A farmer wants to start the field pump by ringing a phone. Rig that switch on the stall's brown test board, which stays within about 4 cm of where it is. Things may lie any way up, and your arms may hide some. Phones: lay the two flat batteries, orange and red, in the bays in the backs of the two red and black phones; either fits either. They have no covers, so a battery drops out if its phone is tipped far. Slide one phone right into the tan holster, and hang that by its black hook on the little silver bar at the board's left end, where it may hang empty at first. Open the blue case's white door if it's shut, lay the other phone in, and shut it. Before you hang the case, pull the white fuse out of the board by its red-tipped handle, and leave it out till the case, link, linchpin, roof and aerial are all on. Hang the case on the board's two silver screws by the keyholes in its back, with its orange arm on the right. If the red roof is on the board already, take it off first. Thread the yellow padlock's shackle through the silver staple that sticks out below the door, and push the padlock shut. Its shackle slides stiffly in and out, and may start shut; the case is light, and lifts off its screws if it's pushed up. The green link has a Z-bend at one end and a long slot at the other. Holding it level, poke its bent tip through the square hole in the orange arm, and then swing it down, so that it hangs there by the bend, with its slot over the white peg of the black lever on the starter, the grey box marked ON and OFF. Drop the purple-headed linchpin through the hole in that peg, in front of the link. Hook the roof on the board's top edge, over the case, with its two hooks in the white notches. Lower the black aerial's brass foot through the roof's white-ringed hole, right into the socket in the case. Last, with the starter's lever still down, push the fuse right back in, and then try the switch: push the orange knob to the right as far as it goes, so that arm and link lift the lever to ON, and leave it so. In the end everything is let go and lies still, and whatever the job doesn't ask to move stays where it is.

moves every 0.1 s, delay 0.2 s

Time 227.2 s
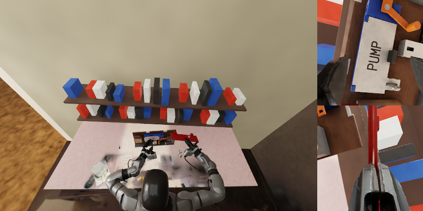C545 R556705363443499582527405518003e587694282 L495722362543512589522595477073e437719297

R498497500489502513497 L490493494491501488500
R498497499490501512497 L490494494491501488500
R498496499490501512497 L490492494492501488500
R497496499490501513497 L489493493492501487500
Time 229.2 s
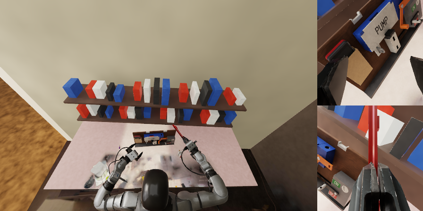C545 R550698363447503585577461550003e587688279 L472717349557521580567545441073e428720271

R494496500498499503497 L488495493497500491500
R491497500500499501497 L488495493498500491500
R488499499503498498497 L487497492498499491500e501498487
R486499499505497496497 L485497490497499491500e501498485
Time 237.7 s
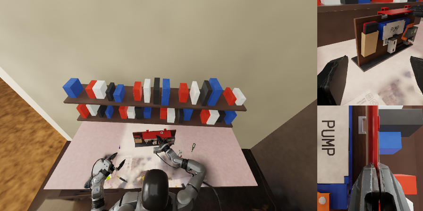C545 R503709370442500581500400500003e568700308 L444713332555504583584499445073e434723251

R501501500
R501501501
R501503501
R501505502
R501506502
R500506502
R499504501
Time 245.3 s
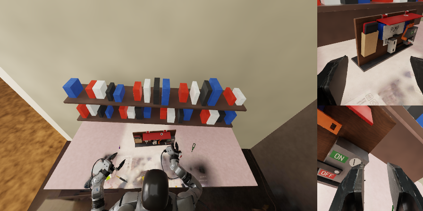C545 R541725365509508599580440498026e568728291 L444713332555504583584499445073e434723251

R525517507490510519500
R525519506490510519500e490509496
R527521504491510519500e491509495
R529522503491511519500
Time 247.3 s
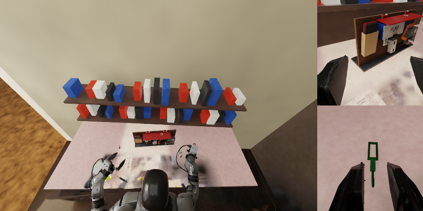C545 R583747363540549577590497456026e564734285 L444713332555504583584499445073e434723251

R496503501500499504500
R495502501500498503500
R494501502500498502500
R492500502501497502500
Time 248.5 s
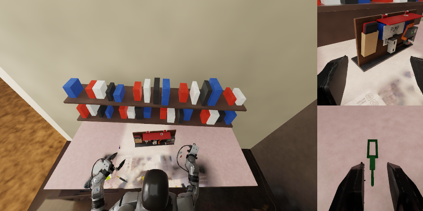C545 R583748363538551577590501456026e564734285 L444713332555504583584499445073e434723251

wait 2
R501509505499501500500
R503515509
R504518511498502501500
R504516509
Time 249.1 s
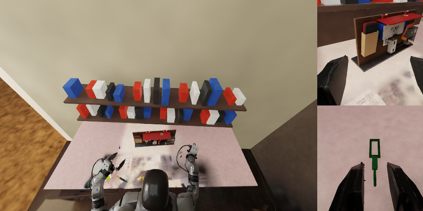C545 R582750364537551577590502456026e564734286 L444713332555504583584499445073e434723251

R503511507
R502510505
R501508505
R501507505
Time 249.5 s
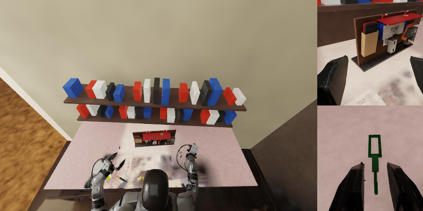C545 R584755366537553576589502455026e563734287 L444713332555504583584499445073e434723251

R501506504
R500505504
R500505504
R501505504
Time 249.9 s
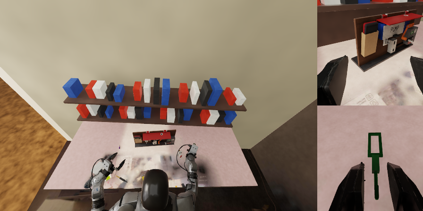C545 R584757367538553576589502455026e563734288 L444713332555504583584499445073e434723251

R501504503
R500503502
R499503500
R499503500
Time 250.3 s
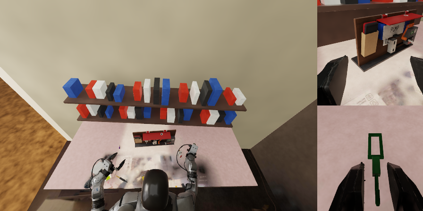C545 R585758369538552577589503454026e563734288 L444713332555504583584499445073e434723251

R499503500
R499503500
R499503499
R499503499
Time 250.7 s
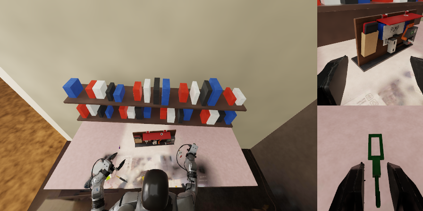C545 R585758369538552577589502454026e563733289 L444713332555504583584499445073e434723251

R499503499
R499503499
R499503499
R499502499
R499502499
R499502499
R499502499498500500473
R499502499498500500473
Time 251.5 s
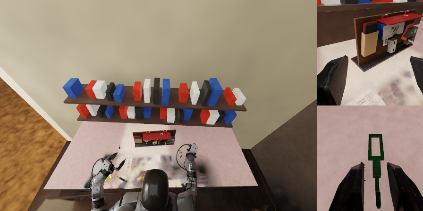C545 R585758369538551577589502454026e562733289 L444713332555504583584499445073e434723251

R499502499499500500487
R499502499500500501492
R499502499500500501492
R499502499500500500492
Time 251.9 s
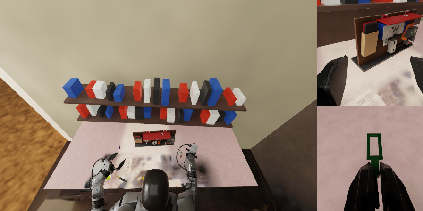C545 R585758369539552576589501454008e562733289 L444713332555504583584499445073e434723251

R500501499
hold
hold
hold
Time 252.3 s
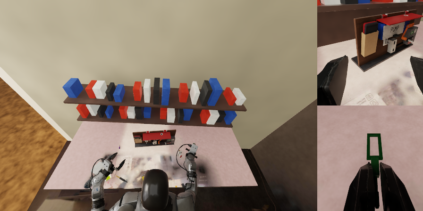C545 R585758369539552576589501454009e562733289 L444713332555504583584499445073e434723251

R500496500 L505502503500502501465
R499491500 L511503506499504502465
R500487500500499500492 L515504508498505503478
R501483501 L516503508498506503500
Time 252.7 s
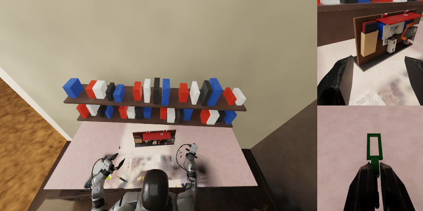C545 R584758369539552576589501454009e562733289 L445714333556505583583499444051e433723251

R502479502 L516504508498505503500
R503476503503500499492 L516504508497505503500
R504472505505500499492 L516504508497505503500
R506474507506501499492 L511503506498504501500
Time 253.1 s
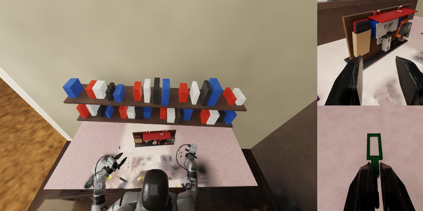C545 R582757367535557575590500457009e563733289 L451715335561509579579501439038e432722254

R503476507506499499492 L511503505499504501500
R502478505506497498492 L512503505499505502500
R500478505506495498492 L514503507498506504500
R499480504506495498492 L515503507498506504500
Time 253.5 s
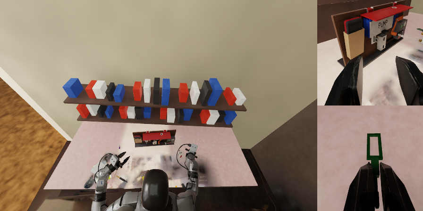C545 R582755367534557575591500459009e564733289 L455716337565512575575502434038e430721257

R498481504506494498492 L515504507498505504500
R498480504506494498492 L515505507498505503500
R500481505506496498492 L510503505498504502500
R499482504506496499492 L511503504498504503500
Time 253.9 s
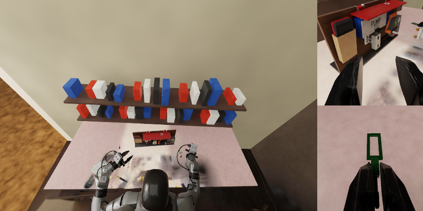C545 R581753366528556578594499466009e566732287 L461717339570517569570504428038e429719262

R499482503505495499492 L512503504498505504500
R498481502505493498492 L515503505499506505500
R497481502505492498492 L516503505499507505500
R497482502505492498492 L515504505498507505500
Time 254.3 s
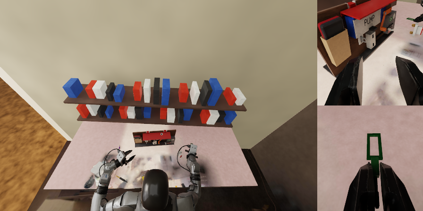C545 R579752365523556580596499473009e568732285 L466718340574522564564505424038e427717266

R496481502505491499492 L515505504498507505500
R496481501505491499492 L514505504497507506500
R495481500505490499492 L515505503498508506500
R495481500505490499492 L515505503498508506500
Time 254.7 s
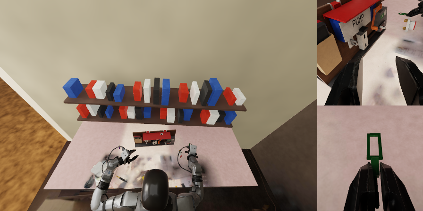C545 R577751363515556582599498483009e571730283 L471719341578527557557508418038e426715270

R498482502505494499492 L509504502498505504500
R497481502505493499492 L510504501498506505500
R495480501505491499492 L512504500498508506500
R494479499505489499492 L515504501498510507500
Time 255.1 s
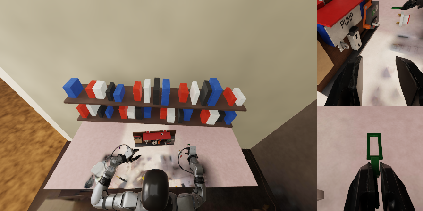C545 R574749361504556582600499496009e574728281 L477720341581534549549509413038e426712276

R495480501505491500492 L511505500497507506500
R494479501505490500492 L510506499497507506500
R492478500505489500492 L511506498497509507500
R491476499505488499492 L514505498497511508500
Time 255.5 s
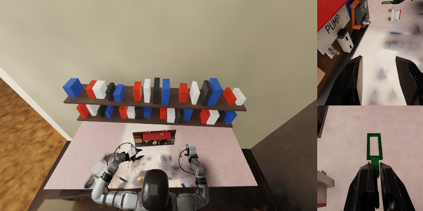C545 R571748359494557582600499508009e576726279 L481721341583540540539511408038e426710280

R494478502505491500492 L508505499497507506500
R494479502505492500492 L506506498497506506500
R492480501505491500492 L508505498498507506500
R490478500505489499492 L511503498498509507500
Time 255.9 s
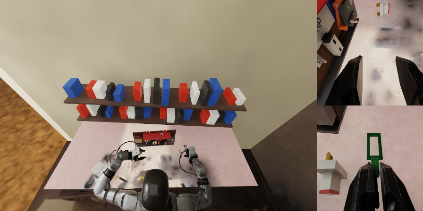C545 R566745357482558579597500522009e579723278 L486723339583548528526511404038e428708286

R492479501506491499492 L508504498498508505500
R492479502506491500492 L507504498497507506500
R490478502506490500492 L507503498498507506500
R489478501505490499492 L508502497498508507500
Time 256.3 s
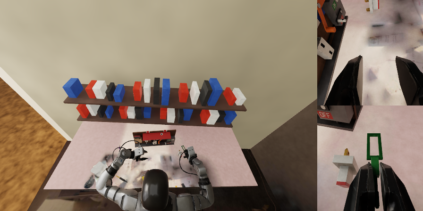C545 R563743355473559576594501533009e581721278 L489724338582554518515510402038e429707290

R488478501506490499492 L507504497498507507500
R488478501506490500492 L506503498499507507500
R488480501506490500492 L506503498499507507500
R488479501506490500492 L506502498499507508500
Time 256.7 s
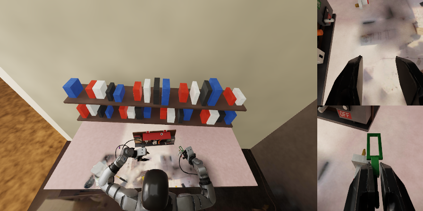C545 R558742353463559572589501545009e582719278 L492725336579561509504509400038e431707295

R487479501506490499492 L506502498499507508500
R492481503506493499492 L503501499500504506500
R491482503506494500492 L503501500500504505500
R490482502506493500492 L503500500501505506500
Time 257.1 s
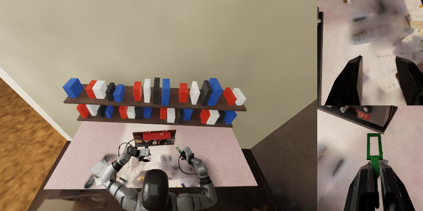C545 R553740351454560566583502556009e583717278 L495727334574567500494507400038e433706299

R488481501506491499492 L505500499501506507500
R487482501506491499492 L504501499501505508500
R489483502506492500492 L504500499501504506500
R490483502506493500492 L502499501501503504500
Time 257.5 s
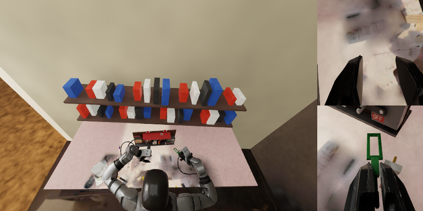C545 R548739349448560561577503564009e583716279 L496728332569573495487505401038e435705301

R490484501506493499492 L501498502
R488484501506492499492 L501496503
R488484500506492499492 L501495504
R489485501506492499492 L502495504
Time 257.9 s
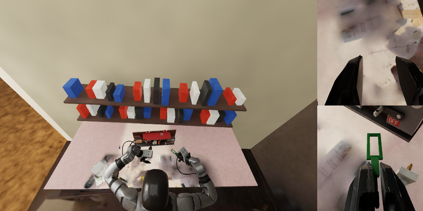C545 R542738346441560554569504572009e583715281 L496729331565576492484503401038e436704303

R489485501506492499492 L501496503
R488486501506492499492 L501498502
R488486500507492499492
R488487500507492499492
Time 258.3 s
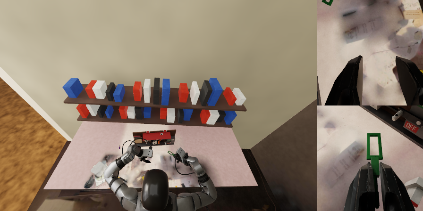C545 R537738344436561547562505578009e583714282 L496728332565576493484505401038e437704303

R488486500507492499492
R493486504506495499492 Le498495499
R492487503506495500492 Le498495499
R491488502506495499492
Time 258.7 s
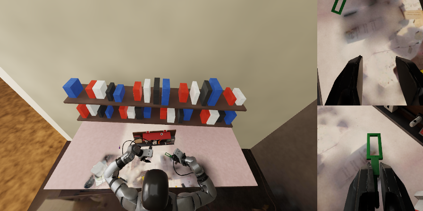C545 R532737341432561540553504584009e583714284 L496728332565576494484506402038e437703303

R489489500507493499492
R487489499507492499492
R487489499506493500492
R490487502507495501492
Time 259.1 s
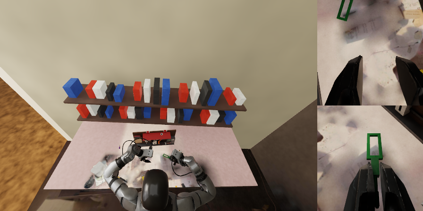C545 R528738339429562534545503589009e582713286 L497728332565576493483505402038e436702303

R491488501506495500492
R490489500506494500492
R488489500507493500492
R489490500507494500492
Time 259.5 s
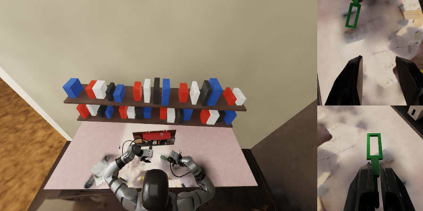C545 R524737336427562529539502592009e582713287 L496728332565576493483505402038e436702303

R490489501507494500492
R490488502507495500492
R492489503506496500492
R493490503506496500492
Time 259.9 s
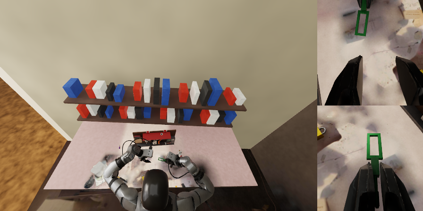C545 R519737333426563523530501595009e581713289 L496728332565576493483505402038e436702303

R494490504506497501492
R494489504506497501492
R494489505506497501492
R495489505506497501492
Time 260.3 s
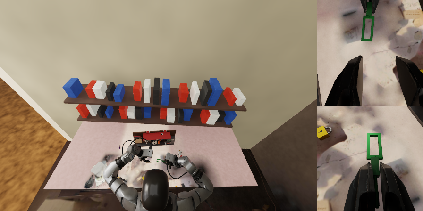C545 R517738332425564520526501597009e580713290 L496728332565576493483505402038e436702303

R495490505506498501492
R495489505506498501492
R495489506506498501492
R496490506506499501492
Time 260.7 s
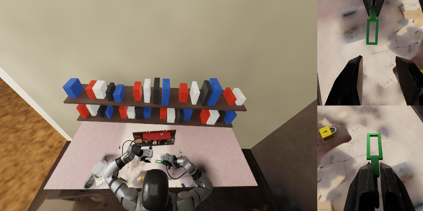C545 R515737330425564517522501598009e579713291 L496728332565576493483505402038e436702303

R496490506506499501492
R496489506506499501492
R496489507506498501492
R496489506506498501492
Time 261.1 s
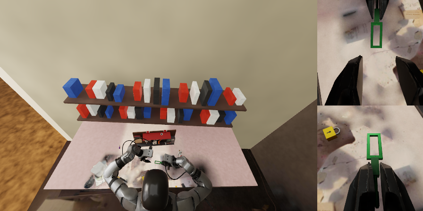C545 R514738329425564514519500598009e579713292 L496728332565576493483505402038e436702303

R496490506506498501492
R495489506506498502492
R496489506506499502492
R497489508506500502492
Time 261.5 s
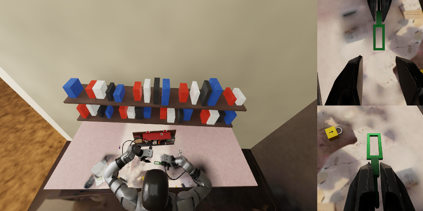C545 R513738328425565512516500599009e578713293 L496728332565576493483505402038e436702303

R498489509506500502492
R499489509506500502492
R499489510506501502492
R499489510506501502492
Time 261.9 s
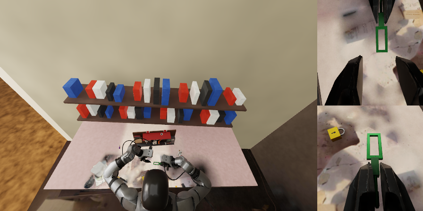C545 R512738328425565511515500599009e578713293 L496728332565576493483505402038e436702303

R500491508505501501492
R501494505503501501492
R501497503
R500498502
